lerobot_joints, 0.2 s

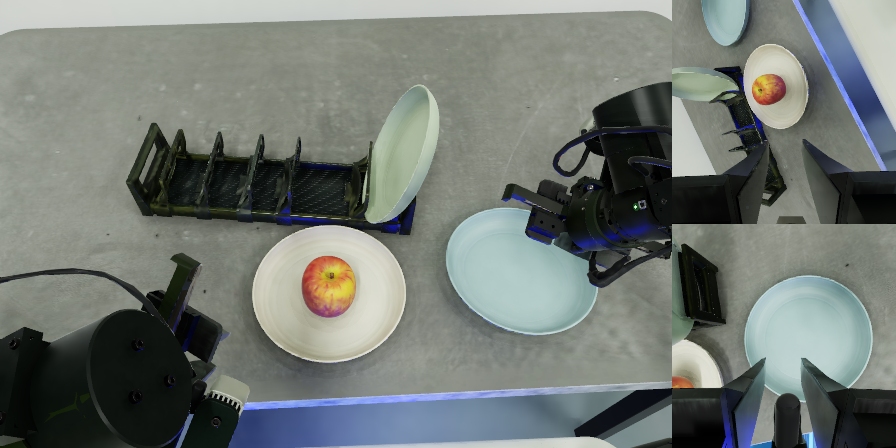R joints 11 62 54 -54 -1 32, 260 -251 146, 44 9 -89, -31 -92 -25, 29. L joints -83 59 62 -65 -29 47, 116 90 212, 52 -35 -78, -66 42 -62, 28. Camera -44 -7 610, 58 -2 -82, -4 -100 0
{"right_j1.pos": 11.3, "right_j2.pos": 61.9, "right_j3.pos": 54.3, "right_j4.pos": -53.7, "right_j5.pos": -0.6, "right_j6.pos": 32.4, "right_grip.pos": 33, "left_j1.pos": -83.5, "left_j2.pos": 59.0, "left_j3.pos": 61.9, "left_j4.pos": -65.4, "left_j5.pos": -29.3, "left_j6.pos": 47.1, "left_grip.pos": 32}

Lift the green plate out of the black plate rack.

{"right_j1.pos": 22.9, "right_j2.pos": 66.7, "right_j3.pos": 59.6, "right_j4.pos": -54.9, "right_j5.pos": 14.0, "right_j6.pos": 39.8, "right_grip.pos": 34, "left_j1.pos": -83.5, "left_j2.pos": 59.0, "left_j3.pos": 61.9, "left_j4.pos": -65.4, "left_j5.pos": -29.3, "left_j6.pos": 47.1, "left_grip.pos": 34}
